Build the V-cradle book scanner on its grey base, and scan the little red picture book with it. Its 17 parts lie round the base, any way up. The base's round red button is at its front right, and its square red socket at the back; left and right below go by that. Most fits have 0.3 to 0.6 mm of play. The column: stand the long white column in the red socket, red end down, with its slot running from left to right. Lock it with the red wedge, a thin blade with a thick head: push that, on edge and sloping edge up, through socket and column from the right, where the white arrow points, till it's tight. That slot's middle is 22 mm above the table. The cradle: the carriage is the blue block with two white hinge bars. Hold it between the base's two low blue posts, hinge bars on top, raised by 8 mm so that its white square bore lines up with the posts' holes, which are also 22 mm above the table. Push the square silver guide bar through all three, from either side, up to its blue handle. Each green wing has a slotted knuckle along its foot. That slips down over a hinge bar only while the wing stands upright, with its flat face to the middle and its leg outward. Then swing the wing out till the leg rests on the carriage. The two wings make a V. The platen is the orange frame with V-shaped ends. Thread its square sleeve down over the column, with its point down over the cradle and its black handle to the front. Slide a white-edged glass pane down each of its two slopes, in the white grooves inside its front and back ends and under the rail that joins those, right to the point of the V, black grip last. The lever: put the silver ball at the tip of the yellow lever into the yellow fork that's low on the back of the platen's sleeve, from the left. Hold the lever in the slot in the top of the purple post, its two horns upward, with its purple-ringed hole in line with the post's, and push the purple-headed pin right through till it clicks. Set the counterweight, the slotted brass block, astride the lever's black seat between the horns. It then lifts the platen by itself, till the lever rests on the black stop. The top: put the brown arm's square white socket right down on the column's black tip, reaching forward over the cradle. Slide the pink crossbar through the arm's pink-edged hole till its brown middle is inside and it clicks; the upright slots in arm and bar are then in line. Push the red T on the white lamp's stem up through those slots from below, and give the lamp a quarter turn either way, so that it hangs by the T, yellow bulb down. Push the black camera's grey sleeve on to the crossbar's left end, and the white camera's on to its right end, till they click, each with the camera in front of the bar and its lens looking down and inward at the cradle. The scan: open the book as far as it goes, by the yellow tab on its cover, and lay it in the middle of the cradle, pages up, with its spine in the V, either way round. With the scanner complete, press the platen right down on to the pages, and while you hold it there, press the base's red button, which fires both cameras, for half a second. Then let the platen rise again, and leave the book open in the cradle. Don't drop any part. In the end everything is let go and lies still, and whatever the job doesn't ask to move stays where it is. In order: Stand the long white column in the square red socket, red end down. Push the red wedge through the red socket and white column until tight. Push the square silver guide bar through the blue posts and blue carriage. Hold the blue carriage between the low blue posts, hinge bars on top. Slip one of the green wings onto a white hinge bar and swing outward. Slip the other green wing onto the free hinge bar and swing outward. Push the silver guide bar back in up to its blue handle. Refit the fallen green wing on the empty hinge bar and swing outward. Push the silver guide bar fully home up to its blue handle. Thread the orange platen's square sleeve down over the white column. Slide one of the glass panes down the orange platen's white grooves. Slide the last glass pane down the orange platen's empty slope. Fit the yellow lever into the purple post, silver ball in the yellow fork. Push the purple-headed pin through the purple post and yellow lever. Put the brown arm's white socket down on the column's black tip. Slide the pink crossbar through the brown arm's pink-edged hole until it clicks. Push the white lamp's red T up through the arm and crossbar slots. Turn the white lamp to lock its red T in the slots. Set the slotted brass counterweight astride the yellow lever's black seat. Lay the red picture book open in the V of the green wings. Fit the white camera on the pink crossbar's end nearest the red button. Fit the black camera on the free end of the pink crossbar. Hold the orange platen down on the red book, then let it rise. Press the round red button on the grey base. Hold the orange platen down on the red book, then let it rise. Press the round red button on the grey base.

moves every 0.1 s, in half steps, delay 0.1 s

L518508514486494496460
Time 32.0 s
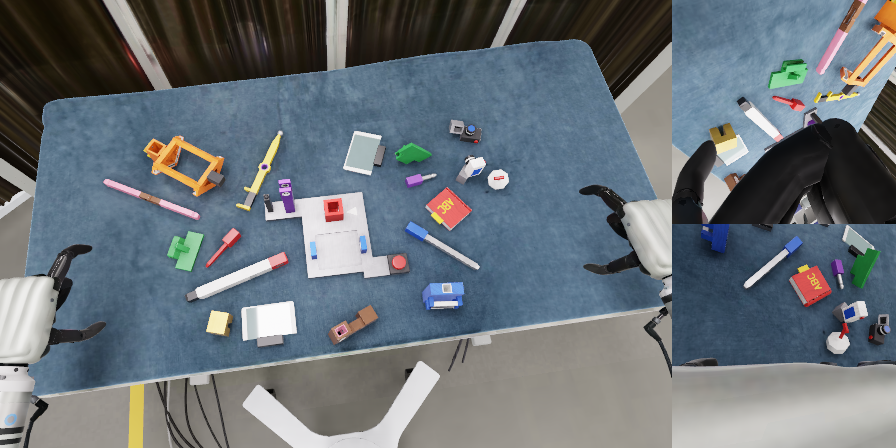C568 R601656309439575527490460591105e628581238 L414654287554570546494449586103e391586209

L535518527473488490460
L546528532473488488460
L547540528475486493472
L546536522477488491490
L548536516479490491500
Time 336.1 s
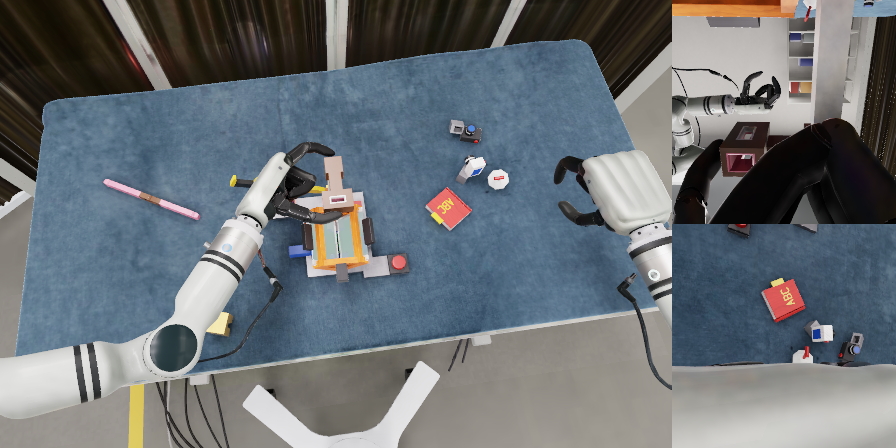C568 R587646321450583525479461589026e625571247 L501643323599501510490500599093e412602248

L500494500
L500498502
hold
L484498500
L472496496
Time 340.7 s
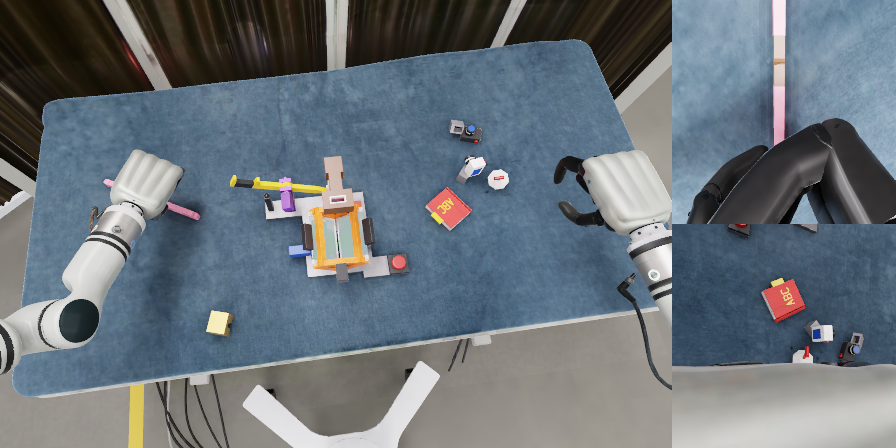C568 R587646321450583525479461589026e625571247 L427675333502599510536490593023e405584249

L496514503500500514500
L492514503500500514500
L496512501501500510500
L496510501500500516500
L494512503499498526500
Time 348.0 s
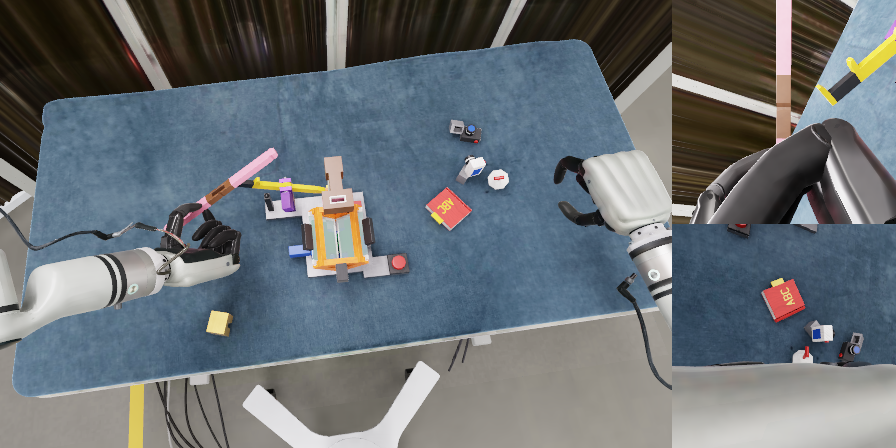C568 R587646321450583525479461589027e625571247 L455645316484520597538592488009e411545249

L510492485513522524497
L512492485515522524497
L512494485515522524497
L512492487515524526497
L513494492516524528497
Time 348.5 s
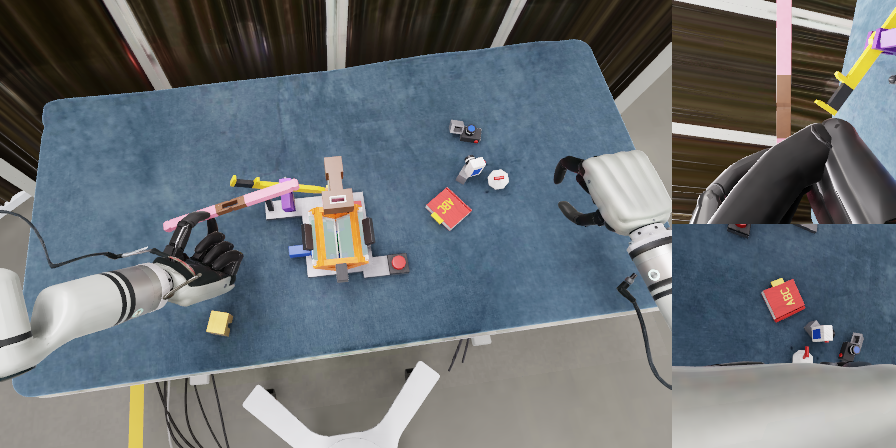C568 R587646321450583525479461589027e625571247 L458643312502505600514599494009e402552242

L515496494517522526497
L510498497508512515497
L510498501501504504497
L514498502
L514500500
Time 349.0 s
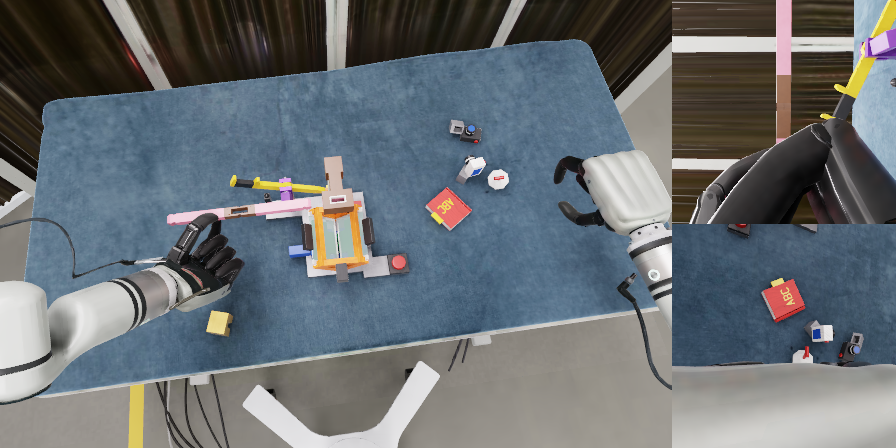C568 R587646321450583525479461589027e625571247 L461643311514499599499600502009e401555243

L516500500
L512498502
L506498501
hold
hold
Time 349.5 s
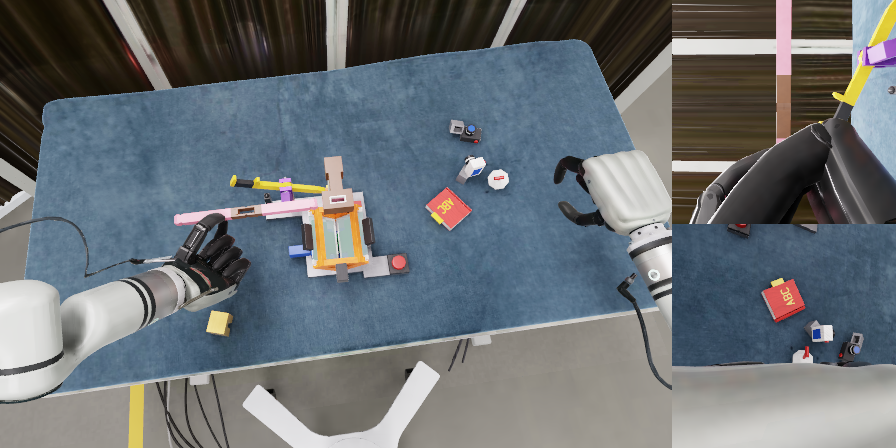C568 R587646321450583525479461589027e625571247 L463643311514499599499600501009e402556245

hold
L504500499
L507504495496500501497
L510502497
L512498502500500500497
L510498503
L510498501
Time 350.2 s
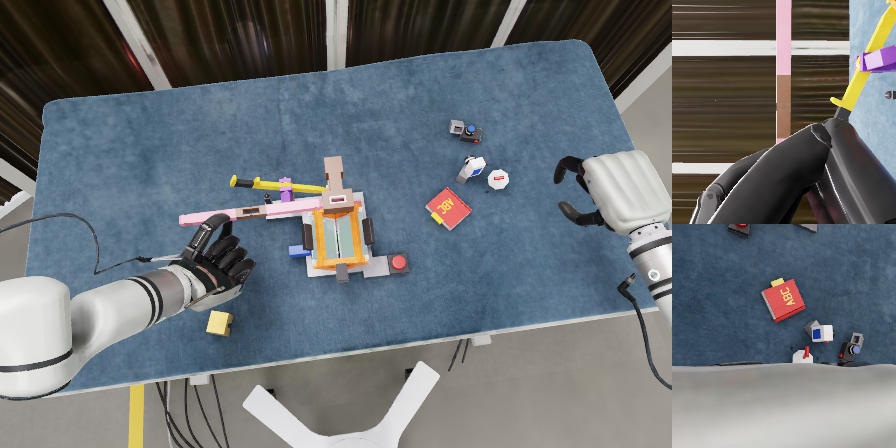C568 R587646321450583525479461589027e625571247 L465643311513500599499600500009e403556246

L510498501
L510498499
L514498500
L516500502
L516500502
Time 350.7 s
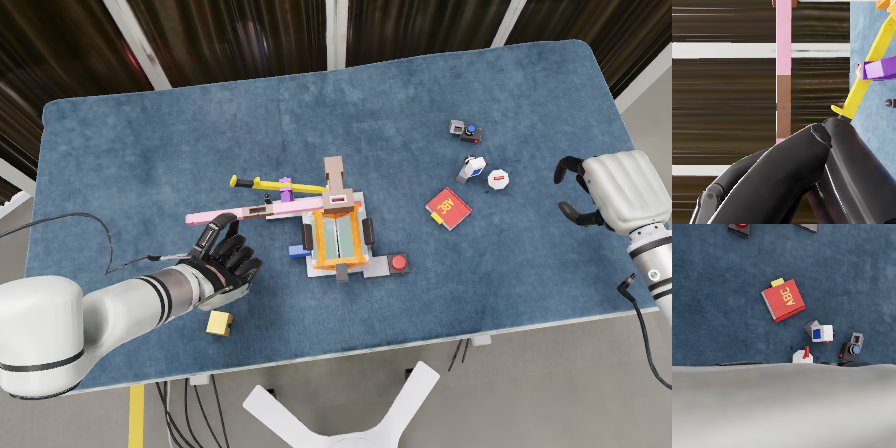C568 R587646321450583525479461589027e625571247 L467643311513500599499600500009e404557248

L514498502
L514498502
L514500502
L514500502
L516498504
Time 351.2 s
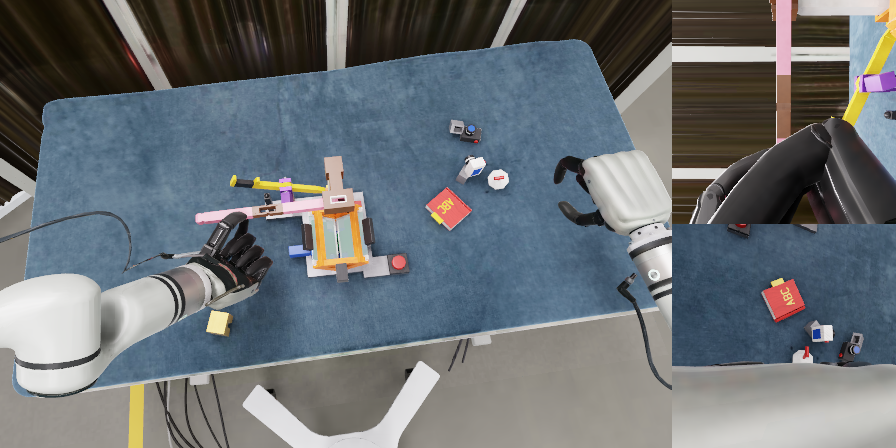C568 R587646321450583525479461589027e625571247 L471643311513500599499600500009e406559251

L512498504
L512500502
L514500502
L514500502
L514500502
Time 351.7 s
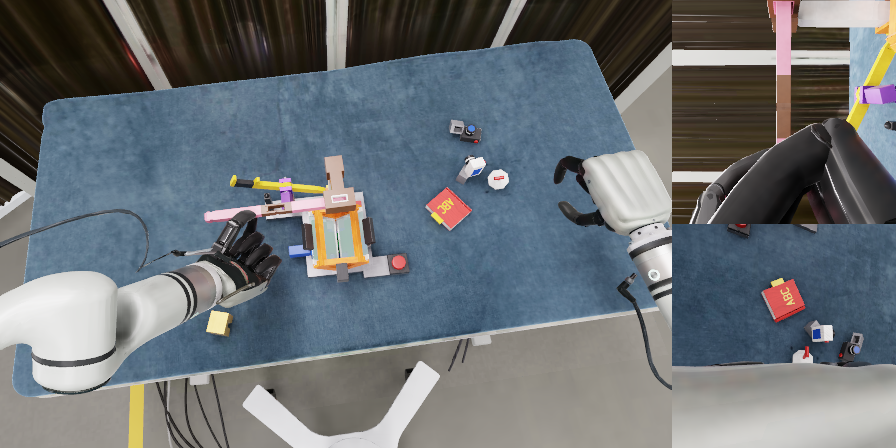C568 R587646321450583525479461589027e625571247 L474643312513500599499600500009e408560253

L516500500
L514500500
L514500502
L516500502
L514500502
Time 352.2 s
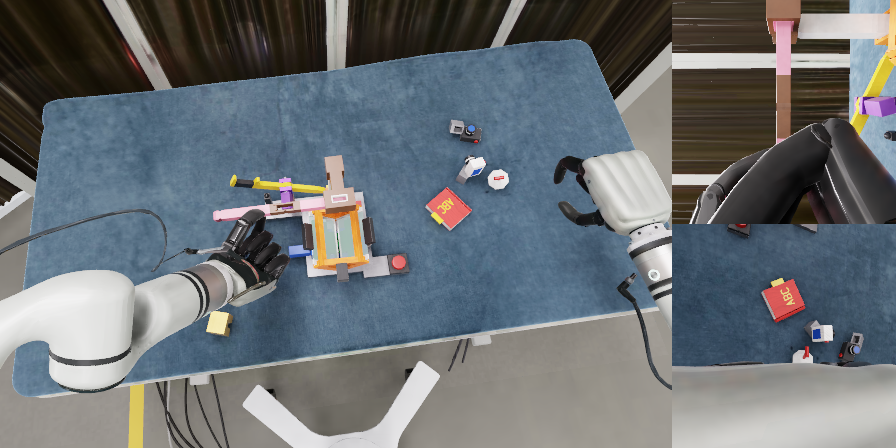C568 R587646321450583525479461589027e625571247 L477643312513500599499600500009e410561255

L514500502
L514500502
L514500502
L514500502
L514500500
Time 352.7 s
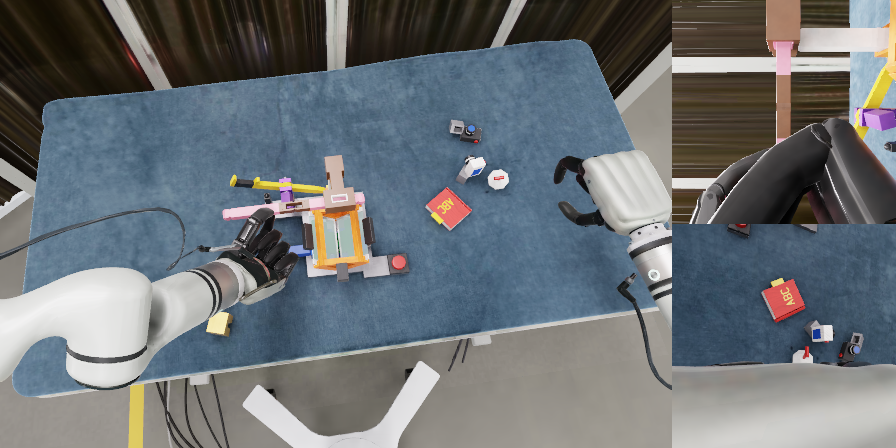C568 R587646321450583525479461589027e625571247 L480643313514500599499600500009e412562258

L512500500
L514500502
L516500502
L514500502
L514500502
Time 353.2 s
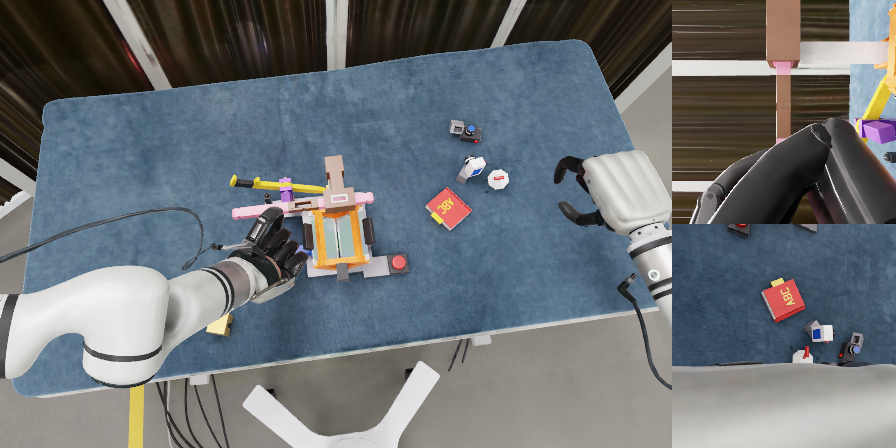C568 R587646321450583525479461589027e625571247 L483643313514500599499600500009e415563260

L516500502
L514500500
L514500500
L514500502
L514500502
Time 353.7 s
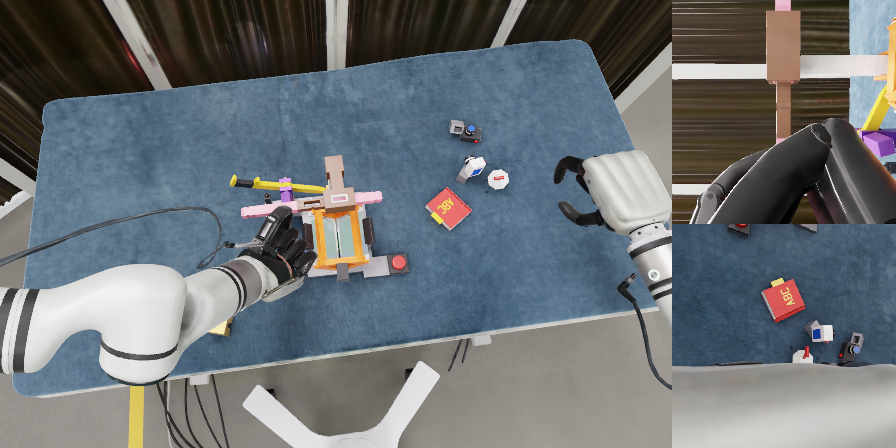C568 R587646321450583525479461589027e625571247 L487643314514500599499600500009e418563262

L514500502
L514500502
L512500500
L514500500
L516500502
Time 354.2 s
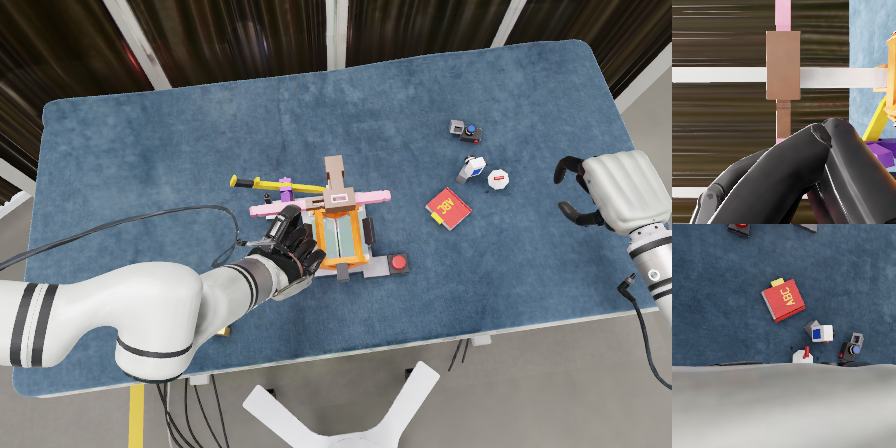C568 R587646321450583525479461589027e625571247 L490643314513500599499600500009e420564264

L514500502
L514500502
L516500502
L512500500
L510500499
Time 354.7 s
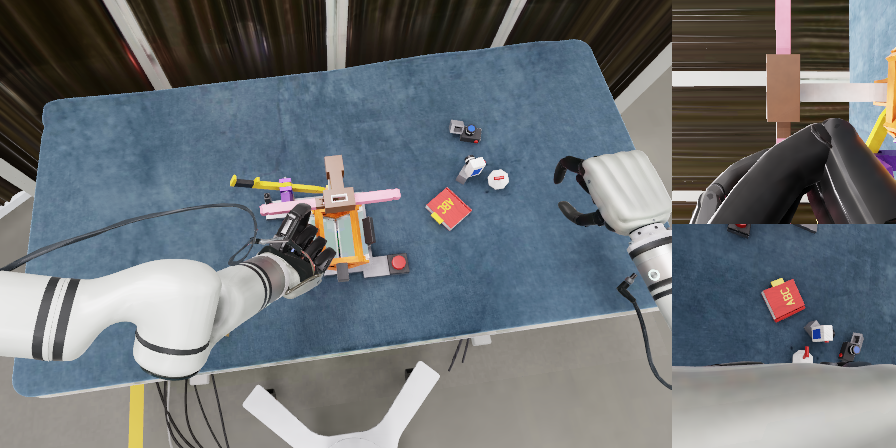C568 R587646321450583525479461589027e625571247 L493643315514500599499600500009e424565266

L510500501
L512500502
L512500502
L508500499
L504500499
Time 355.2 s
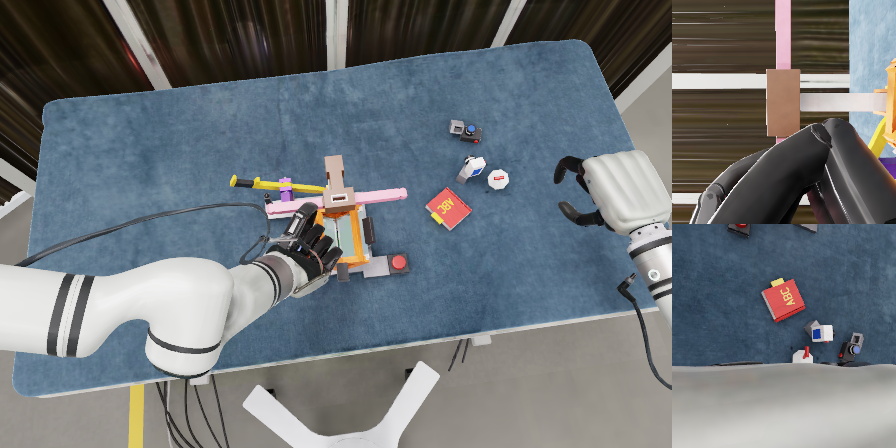C568 R587646321450583525479461589027e625571247 L496643315514500599499600500009e426565267

hold
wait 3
L500500500500500500520
L500500500500500500520
L500500500500500500509
hold
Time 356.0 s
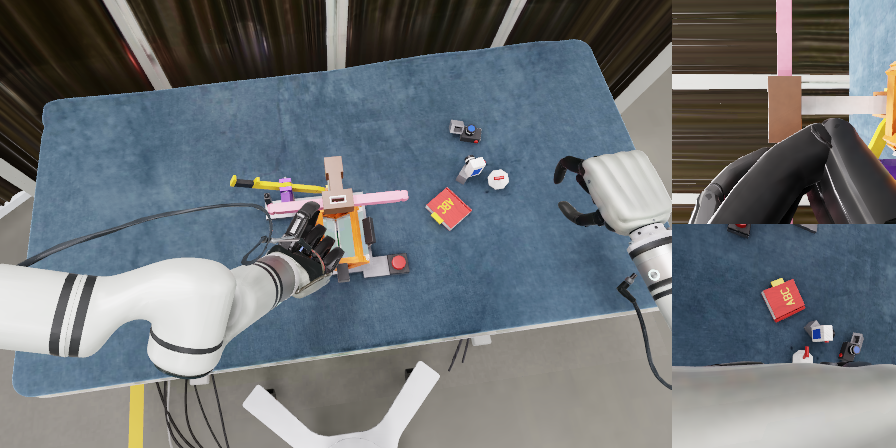C568 R587646321450583525479461589027e625571247 L496643315514500599499600500016e426565267

hold
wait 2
L484502502
L471502502
L473502505
L479500503
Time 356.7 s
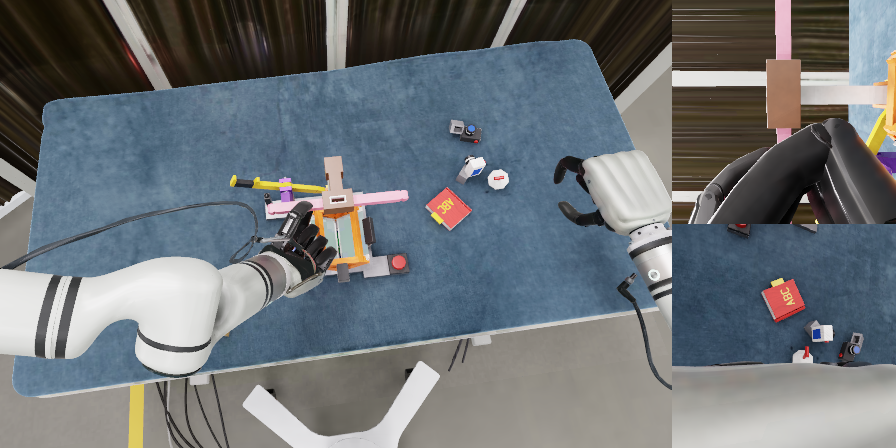C568 R587646321450583525479461589027e625571247 L493643315513500599499600500016e423564265

L482500502
L479500503
L484500502
L482500502
L482502502
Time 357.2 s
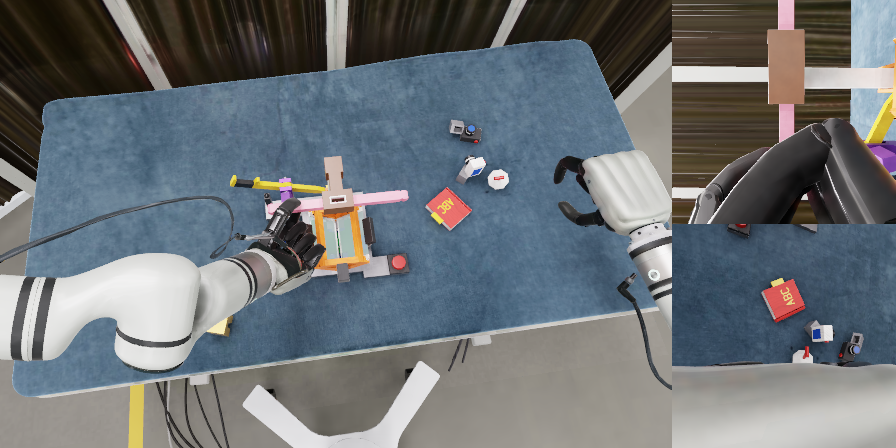C568 R587646321450583525479461589027e625571247 L489643316514500599500600500016e420563263

L482502502
L490502501
L494500499
hold
hold
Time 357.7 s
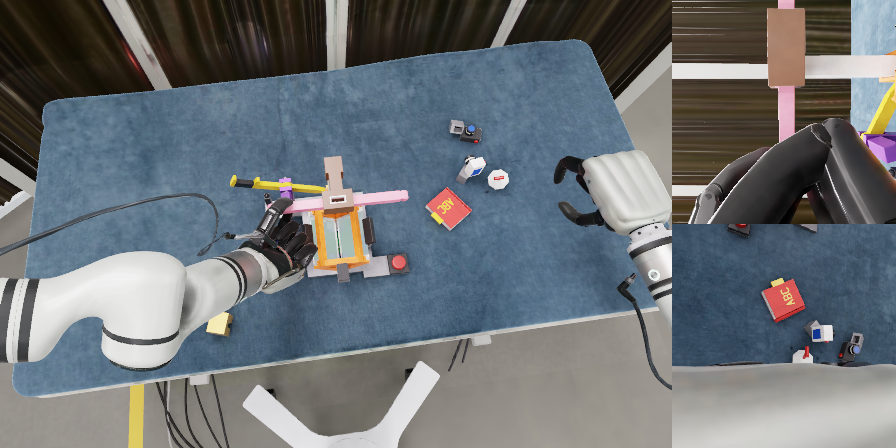C568 R587646321450583525479461589027e625571247 L486643316514500599499600500016e418562262

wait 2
L476516501498496504500e494502497
L411552501490486515500e483500488
L326592491480472530500e471496478
L234628465468456542500e460494469
L500500500500500500500
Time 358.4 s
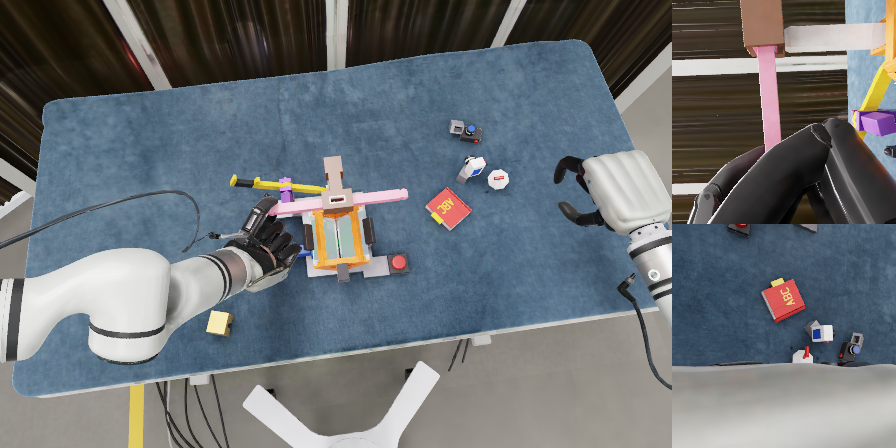C568 R587646321450583525479461589027e625571247 L479646317513501599495600499018e416561261

L500500500500500500500
L466520498497496508500
L490502503
hold
hold
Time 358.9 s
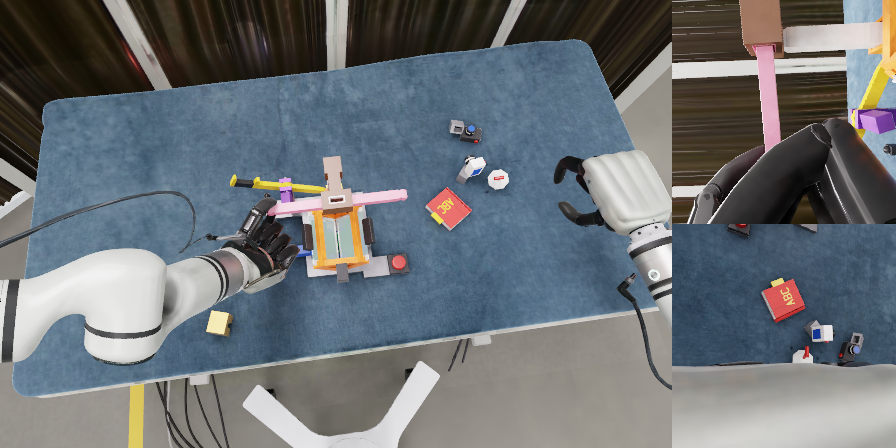C568 R587646321450583525479461589027e625571247 L480646317515501599495600500018e416561260

hold
L496494499
L494486499
L479488493
L471492490
L469496490
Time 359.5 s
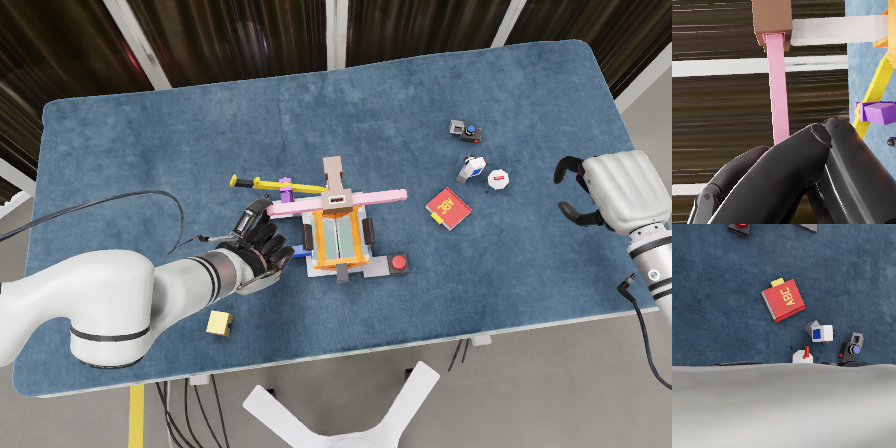C568 R587646321450583525479461589027e625571247 L477644316515501599495600500018e414559258

L475498493
L481498493
L485498494
L486498496
L486498496
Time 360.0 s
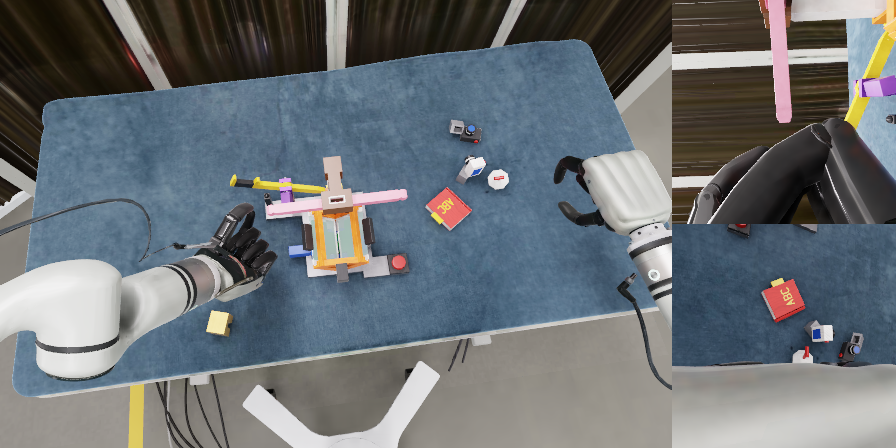C568 R587646321450583525479461589027e625571247 L472644314514501599495600500018e410557254

L484498496
L487498494
L492498497
hold
hold
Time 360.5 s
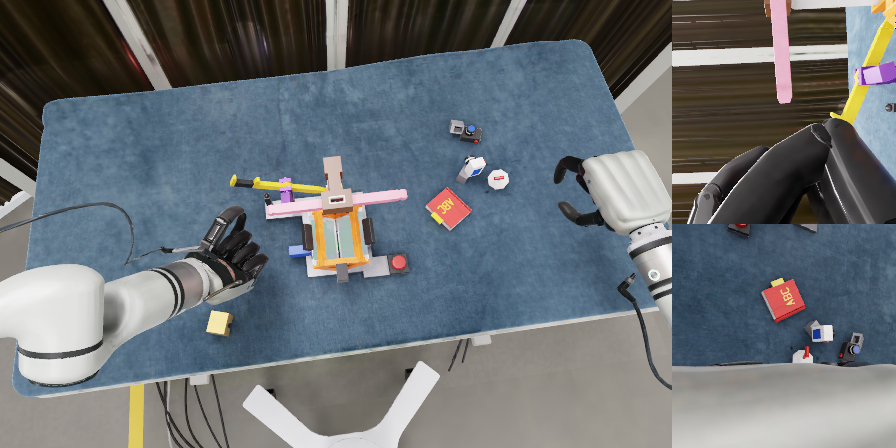C568 R587646321450583525479461589027e625571247 L469644313514501599495600500018e408556252

hold
L500504498497498496500e498498498
L495514489489490489500e495502495
L489528476481478477500e491504493
L486540466472466466500e487508488
L487546458465458459500e486510486
